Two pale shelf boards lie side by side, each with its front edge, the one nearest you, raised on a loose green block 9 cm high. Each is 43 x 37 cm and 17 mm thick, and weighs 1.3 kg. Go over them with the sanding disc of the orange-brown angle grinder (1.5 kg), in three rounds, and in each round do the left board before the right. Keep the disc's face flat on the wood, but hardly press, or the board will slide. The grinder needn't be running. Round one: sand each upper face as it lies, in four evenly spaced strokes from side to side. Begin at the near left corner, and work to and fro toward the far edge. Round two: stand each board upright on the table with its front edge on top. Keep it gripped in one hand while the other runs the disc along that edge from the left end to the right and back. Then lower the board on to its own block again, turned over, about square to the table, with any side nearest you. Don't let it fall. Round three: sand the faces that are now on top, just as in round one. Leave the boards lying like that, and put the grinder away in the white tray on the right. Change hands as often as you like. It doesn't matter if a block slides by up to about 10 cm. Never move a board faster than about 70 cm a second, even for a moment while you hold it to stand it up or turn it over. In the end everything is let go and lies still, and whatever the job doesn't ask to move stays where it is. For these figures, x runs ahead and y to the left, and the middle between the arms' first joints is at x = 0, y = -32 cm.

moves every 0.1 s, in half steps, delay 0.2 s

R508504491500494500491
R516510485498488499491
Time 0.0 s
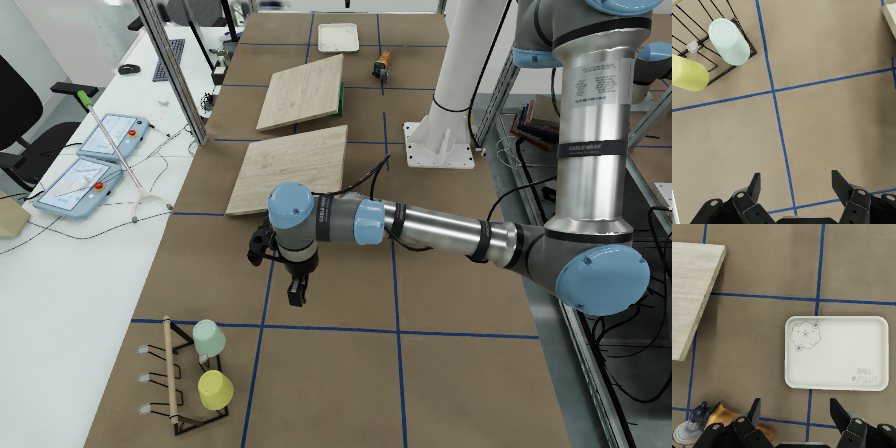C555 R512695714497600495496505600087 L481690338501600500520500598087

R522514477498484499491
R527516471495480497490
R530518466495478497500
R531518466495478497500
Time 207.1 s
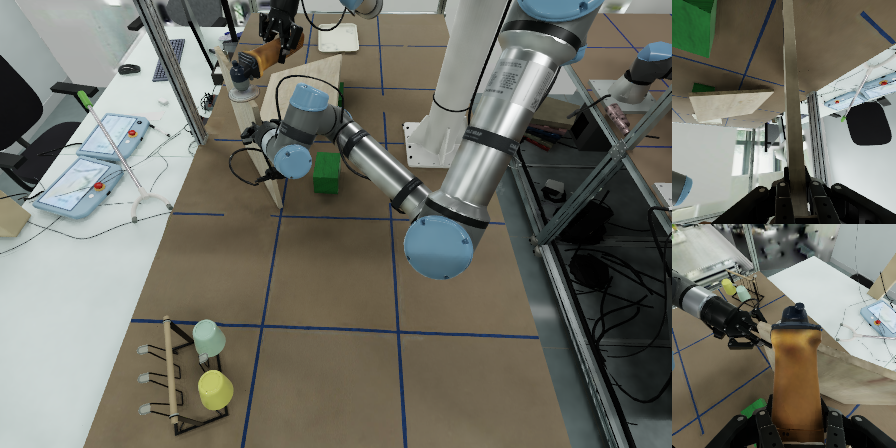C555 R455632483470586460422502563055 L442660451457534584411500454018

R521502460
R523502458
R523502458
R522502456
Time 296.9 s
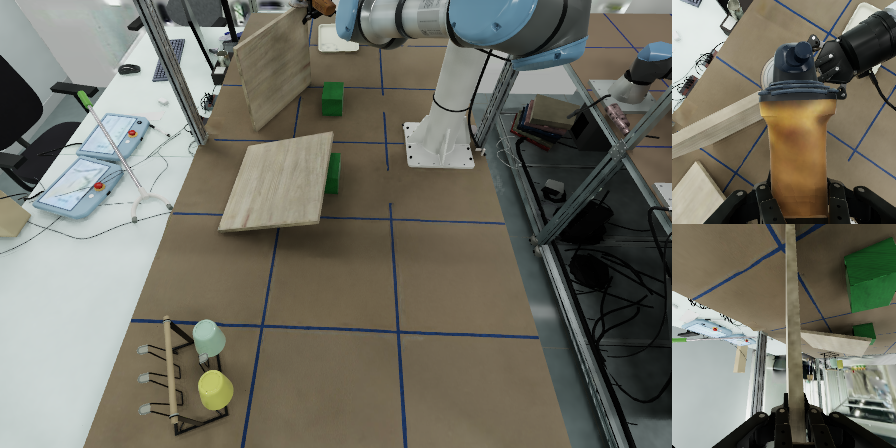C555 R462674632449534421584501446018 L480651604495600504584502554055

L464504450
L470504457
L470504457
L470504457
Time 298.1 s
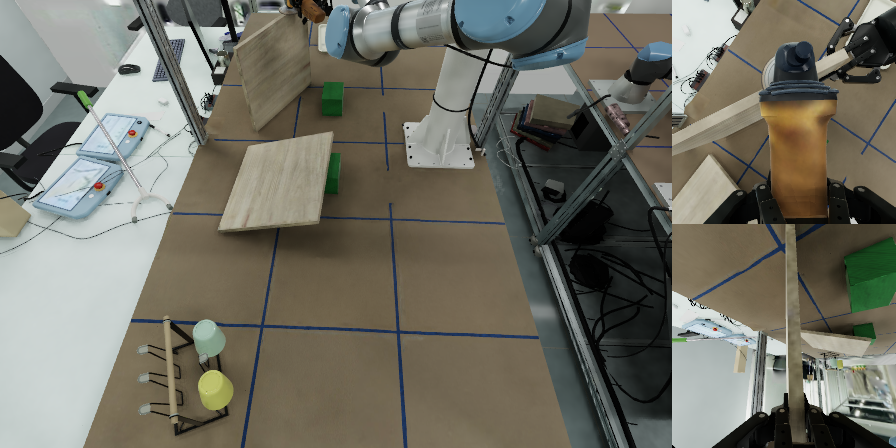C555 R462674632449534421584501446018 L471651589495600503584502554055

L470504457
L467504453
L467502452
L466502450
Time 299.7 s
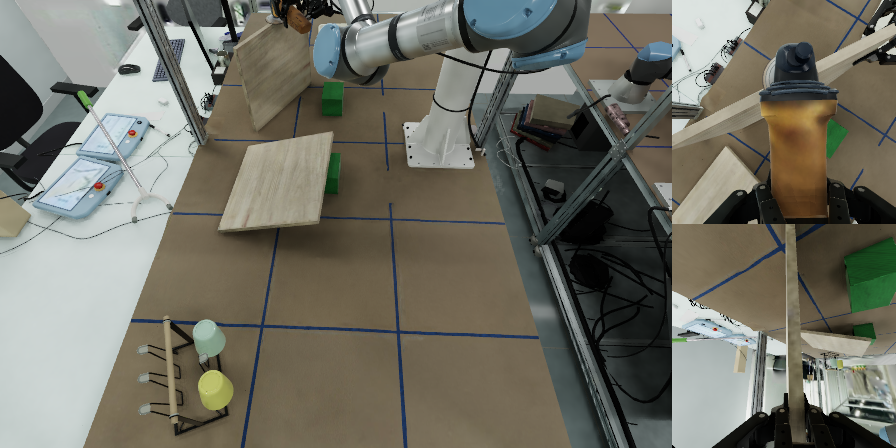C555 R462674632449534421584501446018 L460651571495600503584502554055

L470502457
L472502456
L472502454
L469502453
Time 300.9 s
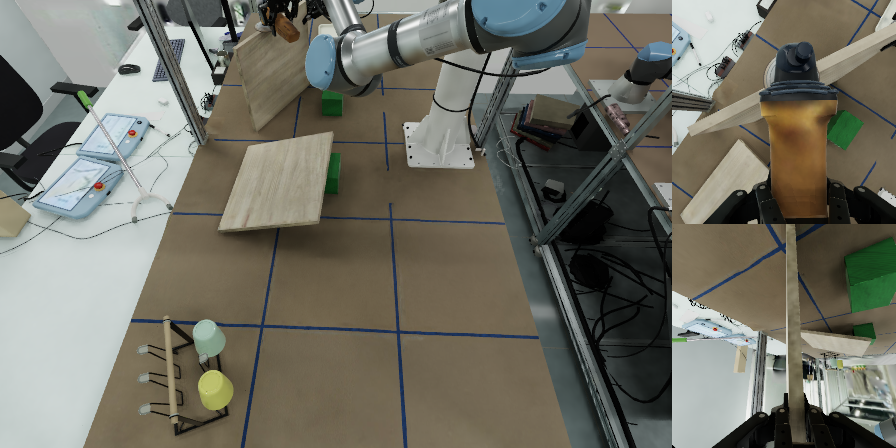C555 R462674632449534421584501446018 L451651558496600503584502554055

L469502451
L468502449
L467502447
L467502447
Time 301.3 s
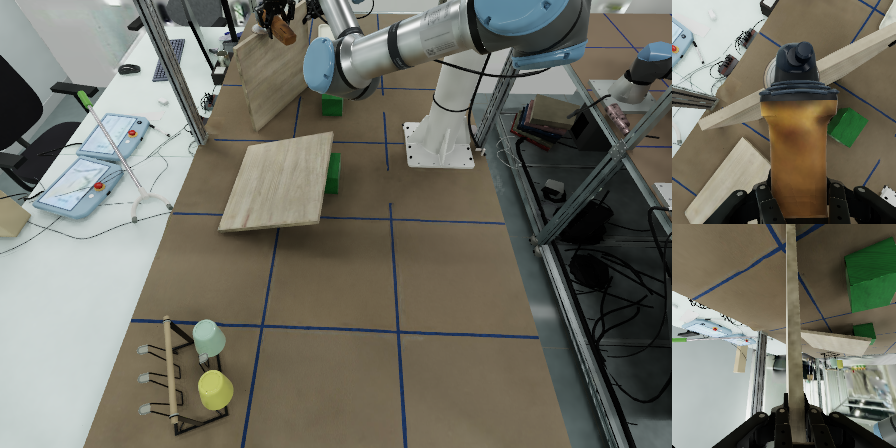C555 R462674632449534421584501446018 L448651554496600503584502554055

L467502447
L467502447
L472502454
L472502454
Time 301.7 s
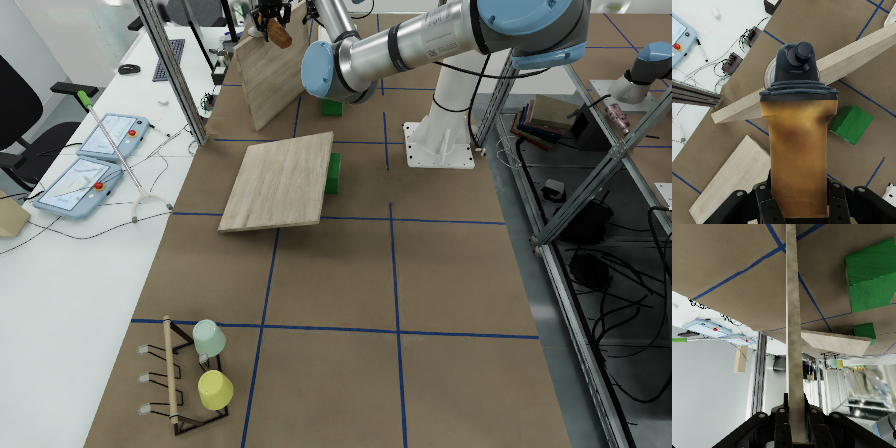C555 R462674632449534421584501446018 L445651549496600503584502554055

L472502454
L469502453
L468502449
L467502447
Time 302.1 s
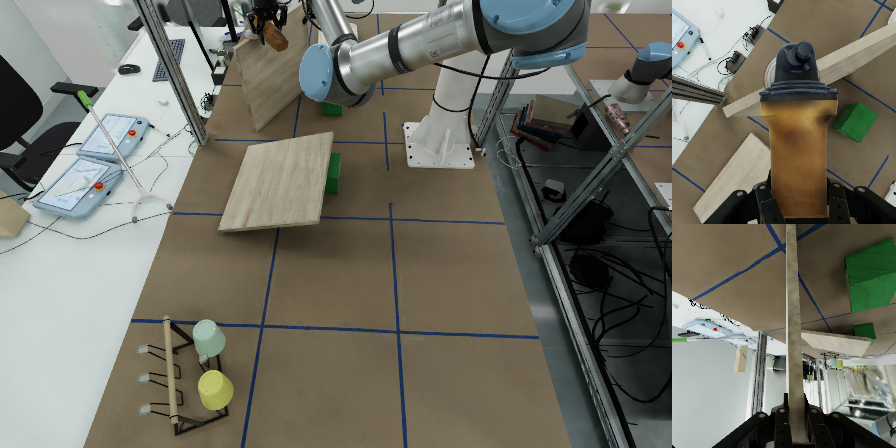C555 R462674632449534421584501446018 L443651544496600503584502554055

L467502447
L467502445
L467502445
L472502454
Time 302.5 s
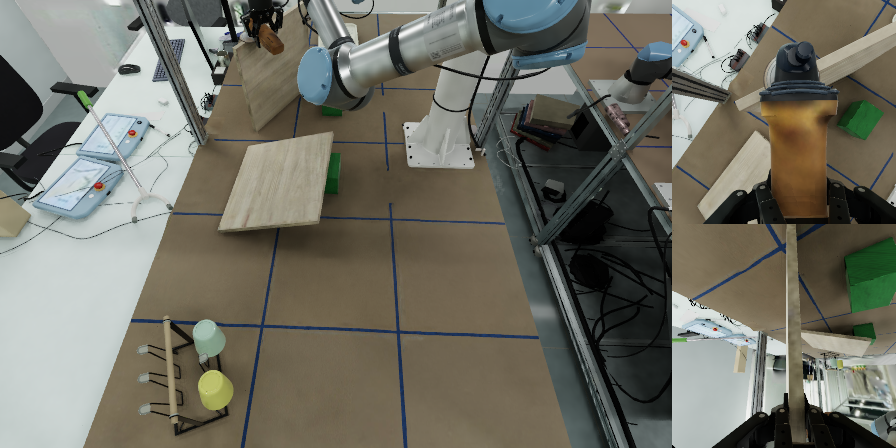C555 R462674632449534421584501446018 L440651540496600503584502554055

L472502454
L472502454
L471500452
L470500448
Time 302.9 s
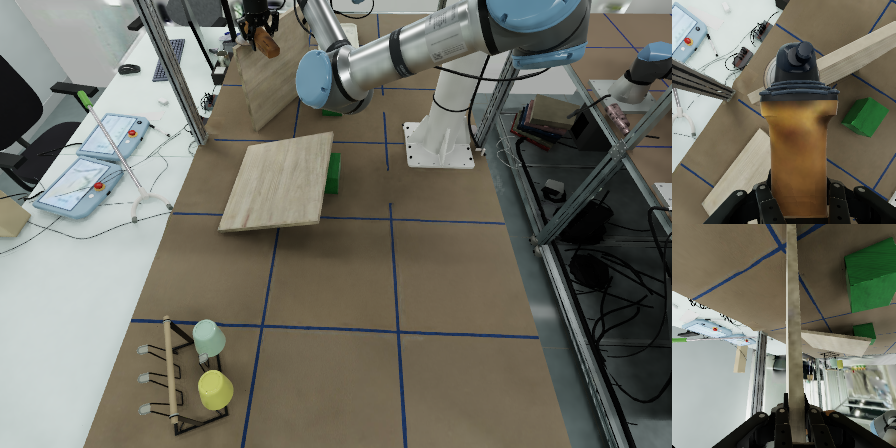C555 R462674632449534421584501446018 L437651535496600503584502554055

L467500447
L467500447
L467502447
L467502447
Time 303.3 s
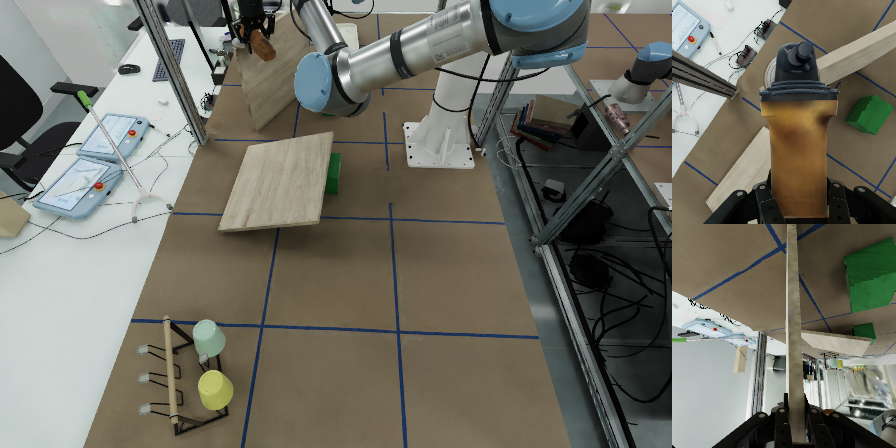C555 R462674632449534421584501446018 L434651530496600503584502554055

L472502454
L478498467503498503490
L483496478510498505490
L488492489518498511490
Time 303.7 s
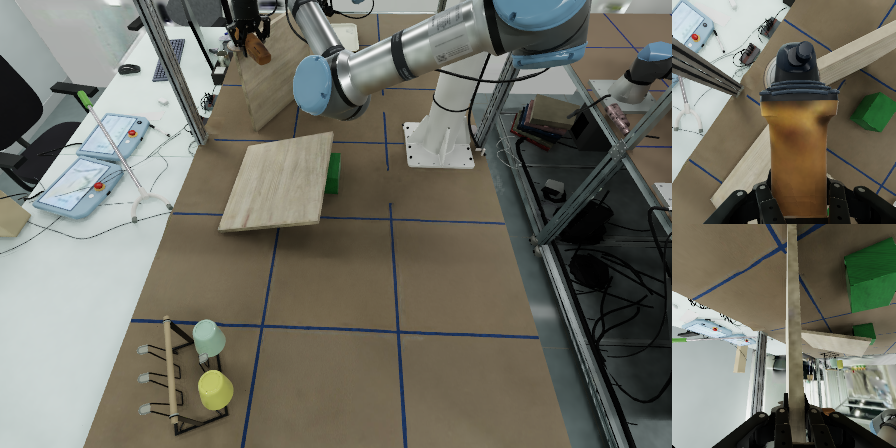C555 R462674632449534421584501446018 L431651526496600503584502554055

L490490495525500515490
L490486501534500521490
L491484505539500524490
L492482507542500527490
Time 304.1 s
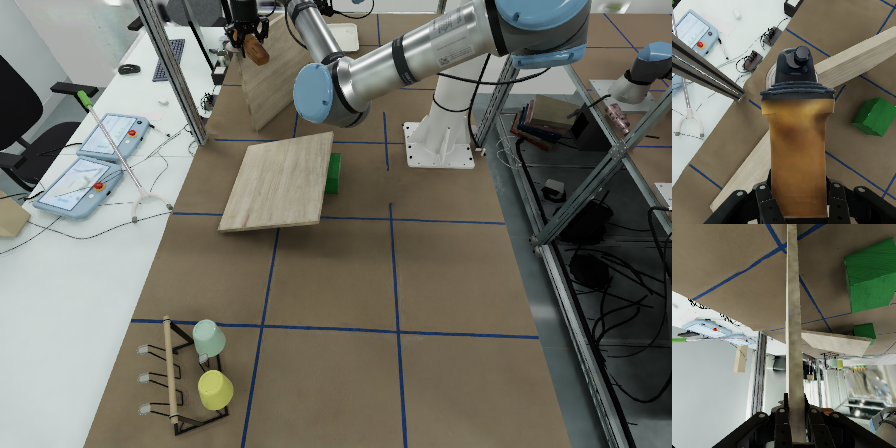C555 R462674632449534421584501446018 L430651526491599511584502554055

L492480507543500527490
L493480506541500525490
L493482504539500524490
L494484502533500519490
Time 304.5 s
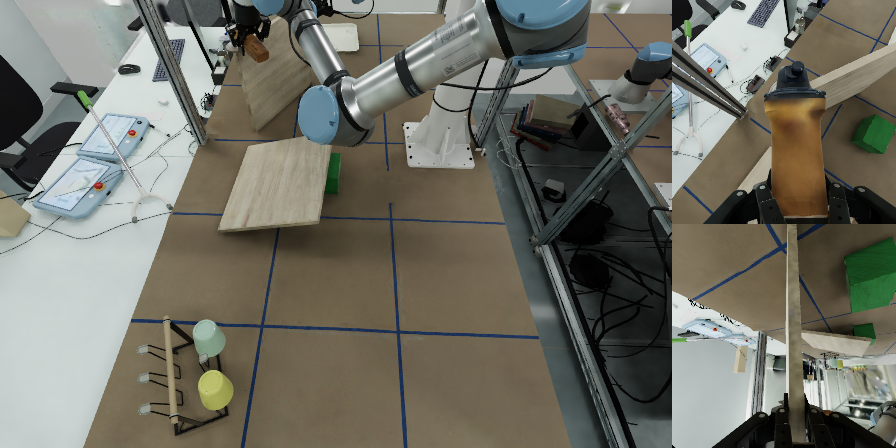C555 R462674632449534421584501446018 L429649528480594527584502554055

L494486500528498517490
L494482500520498513490
L495480497515498508490
L494476495508498506490
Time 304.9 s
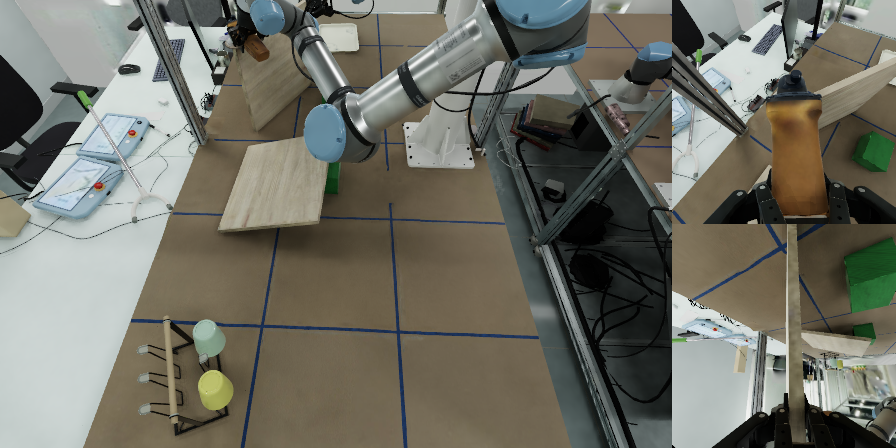C555 R462674632449534421584501446018 L429647529473587540584501554055

L496474493506500505490
L495472491
L495470491
L495470491
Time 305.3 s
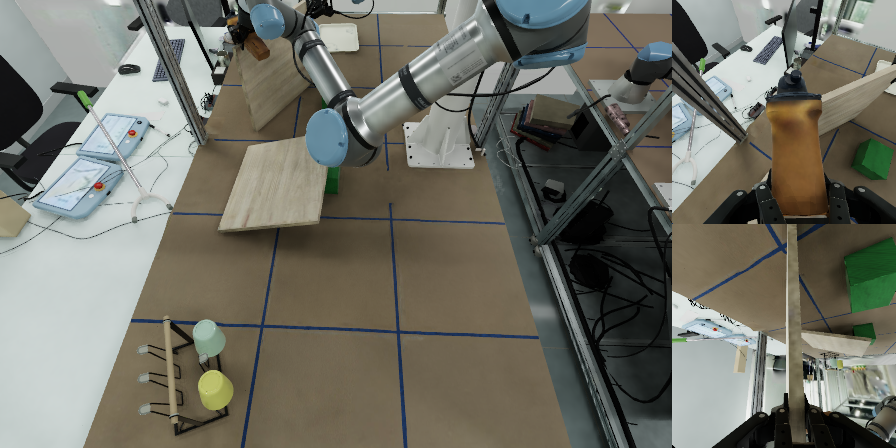C555 R462674632449534421584501446018 L429645529471586543584501554055

L496470493
L496468493
L496466495
L497468497502498501490
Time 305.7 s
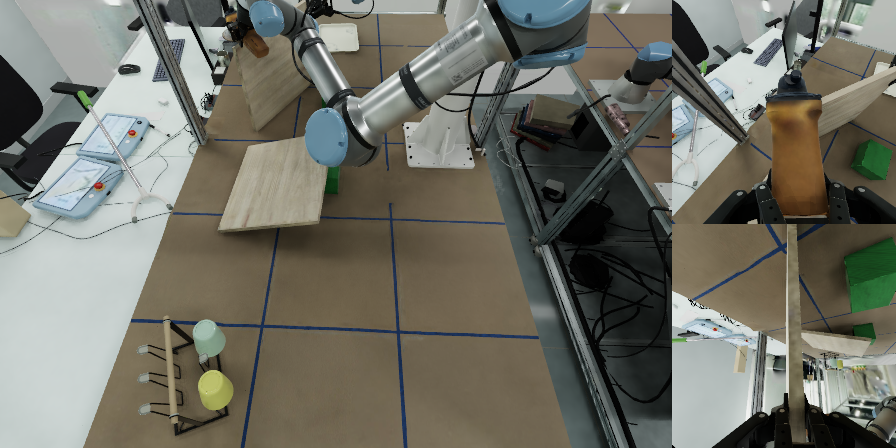C555 R462674632449534421584501446018 L429642529471586543584501554055

L500470500506498505490
L504468505511498507490
L507466510516500512490
L507466510519500513490
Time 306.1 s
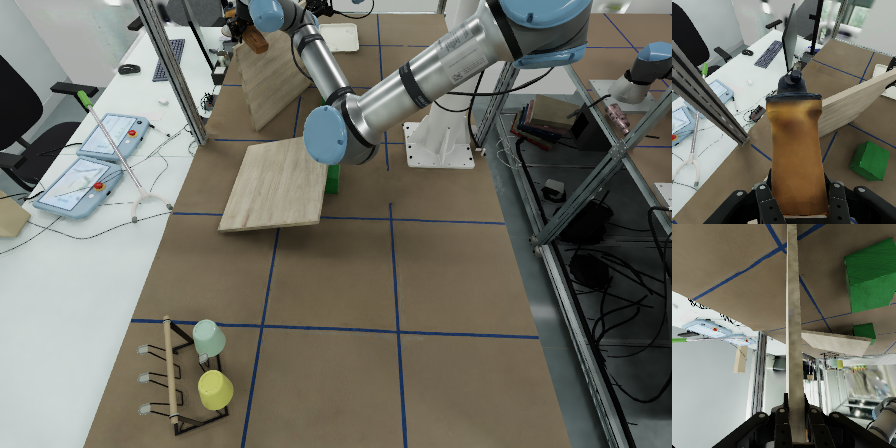C555 R462674632449534421584501446018 L429639530471585544584501554055

L509470510520500513490
L509478508516500510490
L506486505511498507490
L502492499506498505490
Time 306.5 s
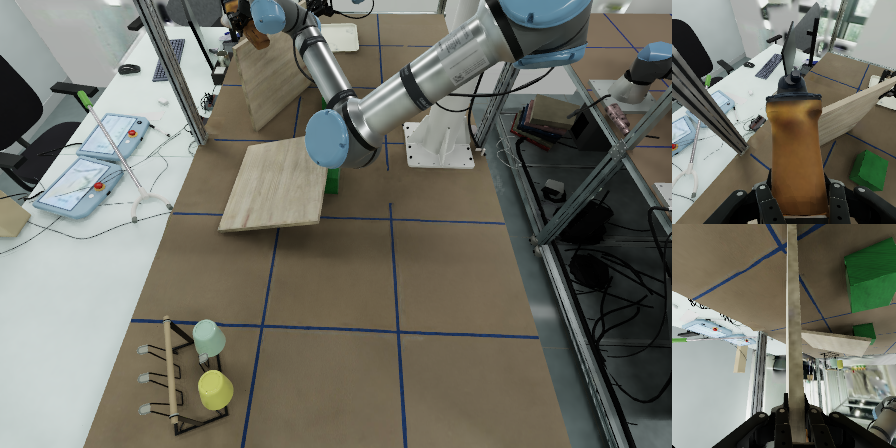C555 R462674632449534421584501446018 L431634532466579551584501554055

L499496496
L499498496
L498500494
L498500494
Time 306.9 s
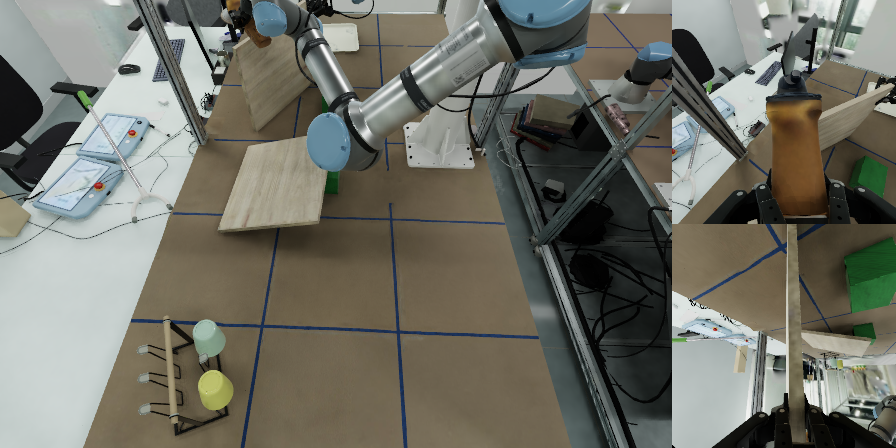C555 R462674632449534421584501446018 L431633532465578552584501554055

L499502496
hold
hold
hold
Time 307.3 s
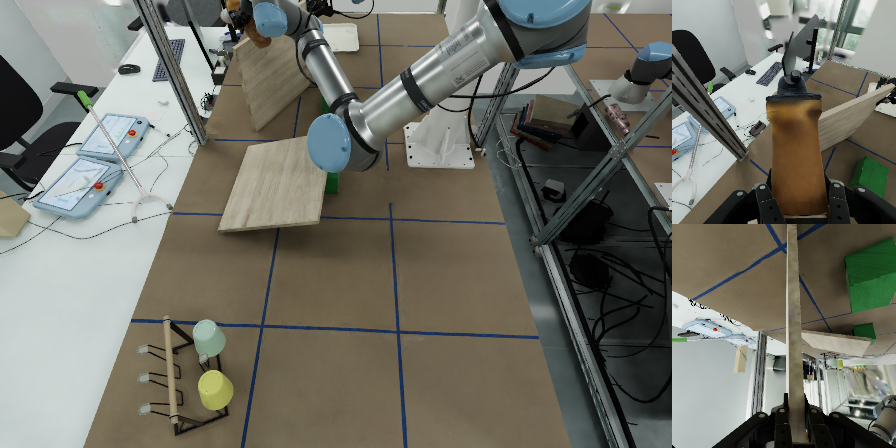C555 R462674632449534421584501446018 L431634531465578552584501555055

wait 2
R499494498501500496490 L508498491
R496490493 L513496481499498498490
R493484490502502493490 L521494473
R492480488502502493490 L525494465499496496490
R494482487503502495490 L522494468
R494482487503502495490 L521494466499494496490
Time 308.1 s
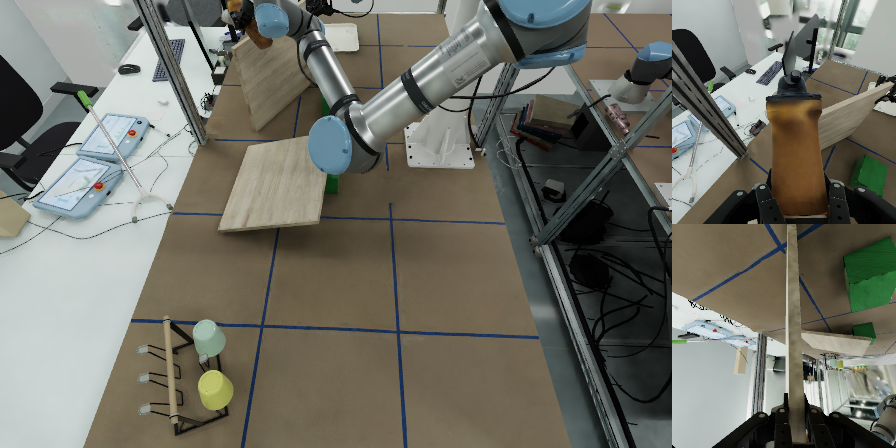C555 R461673632450535421584499446018 L433633530465578552583501555055

R493480485502502493490 L523494464497494497490
R491478484502504493490 L524496461497494497490
R490476482504504493490 L527496458497494497490
R490476480504504493490 L527496458497494497490
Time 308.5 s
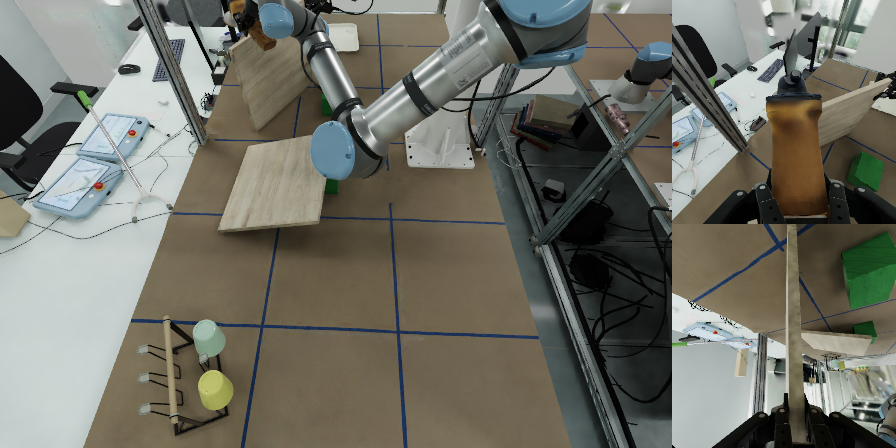C555 R460671630450537422583498445018 L436633526465579551582500557055

R490474480504504493490 L527496457497494497490
R490474480504504493490 L527496457499494496490
R493478483502502493490 L524496461499494498490
R490476482502504493490 L522498462499494496490
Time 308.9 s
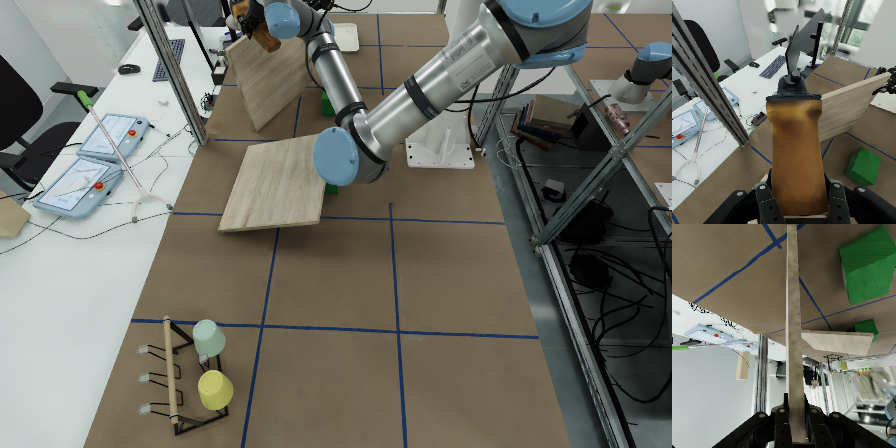C555 R459668628449540424582496443018 L439633521465580549581500559055

R490476480503504491490 L522502462497494497490
R489472476503506491490 L523504460497492497490
R488470474505506490490 L525506457497492497490
R488470472505506488490 L524506455497492497490
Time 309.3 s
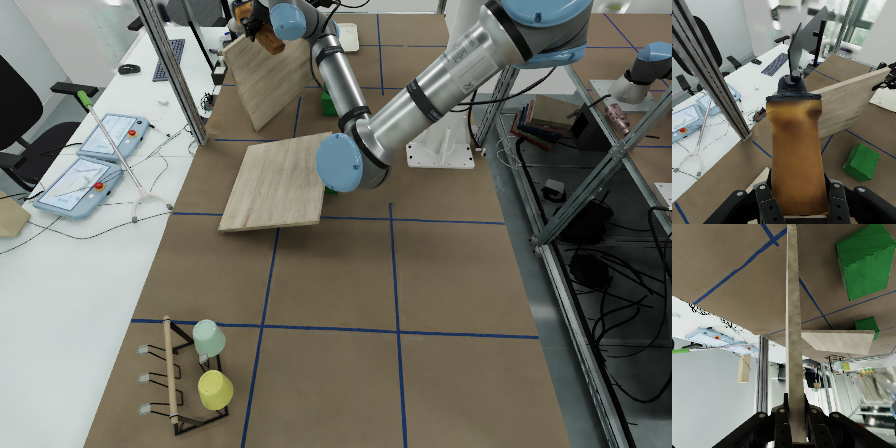C555 R458666626449543425581494442018 L442633517465581548580499560055

R486470473505506488490 L524508455497492497490
R486470473505508488490 L524508455496492495490
R486470475503508489490 L522508456496492495490
R486472475503508489490 L522510456496492495490
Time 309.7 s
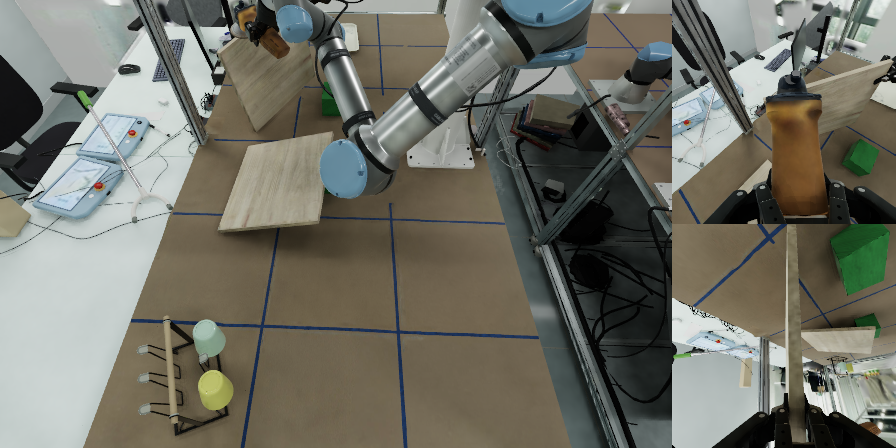C555 R456662623449547427579492440018 L445634512465582546578499563055

R486472475503508489490 L520512456496492495490
R486474473503510489490 L520516454496490495490
R486474473503510489490 L520516454496490495490
R488474472503510489490 L518518455496490495490
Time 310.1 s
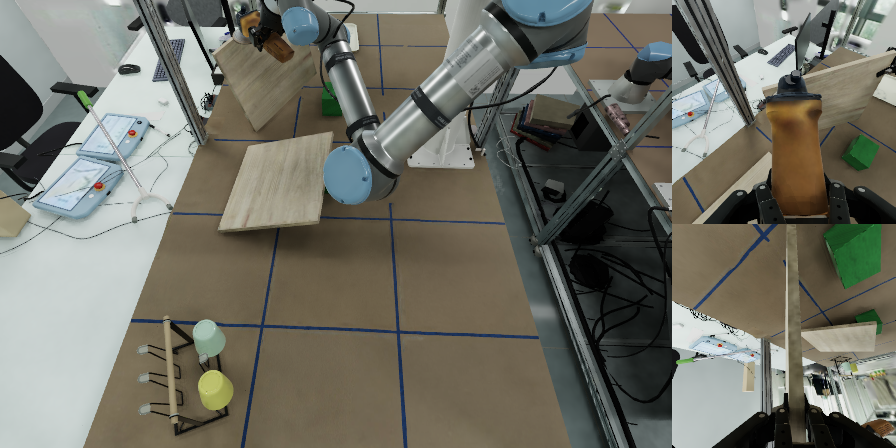C555 R454659620449550430577489437018 L448635507465583543576498565055

R486474473503510489490 L518518455496490495490
R486474473503510489490 L518520455496490495490
R486476475503510489490 L518520457496490495490
R489478476503510489490 L518520457496490495490
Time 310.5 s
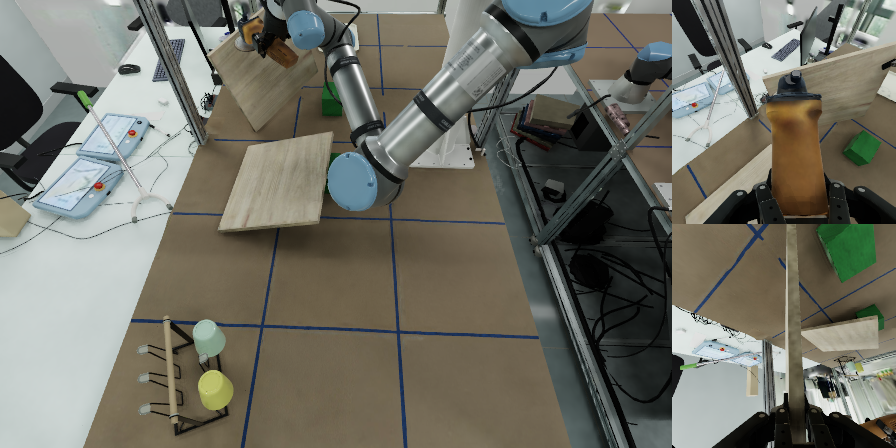C555 R453656616448553433573487433018 L450637502465584541573497568055

R491480478503512489490 L518520457496490495490
R492482480501512489490 L518522457496492495490
R492484480501512489490 L518522457496492495490
R492484480501512489490 L521524458496492495490
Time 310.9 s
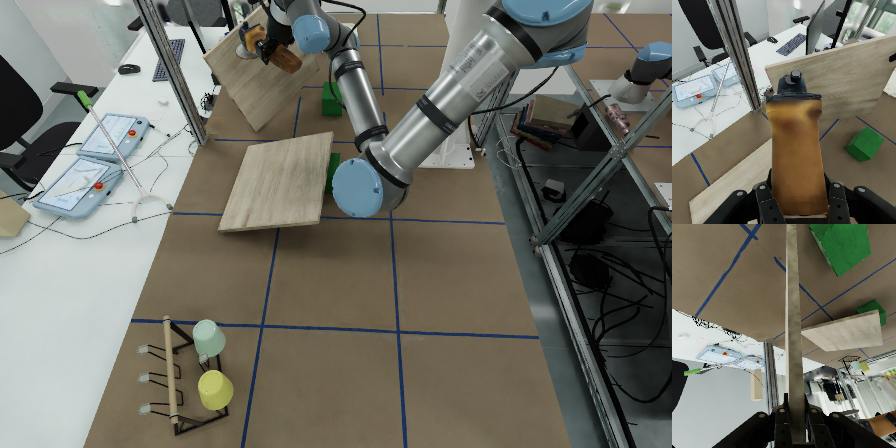C555 R451653613448556436570484430018 L452639497465586538570497571055

R492486480501512489490 L521524458496490495490
R492486480499512490490 L521524458496490495490
R494488481499512490490 L519524459496490495490
R495490483499512490490 L519524459496490495490
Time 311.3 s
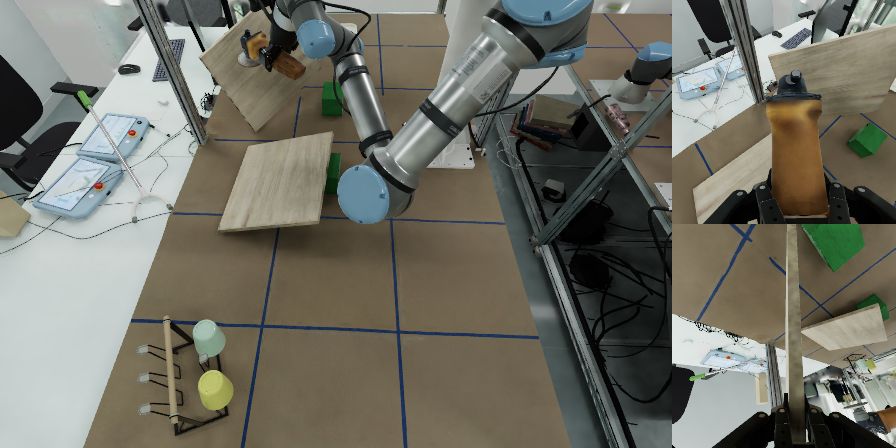C555 R450651611447558438565481427018 L455642492466587536568497574055

R498492486498512492490 L519524459496490495490
R500494487498512492490 L519524459496492495490
R501496489498514492490 L519524459496492495490
R503498489498514492490 L521524458496492495490
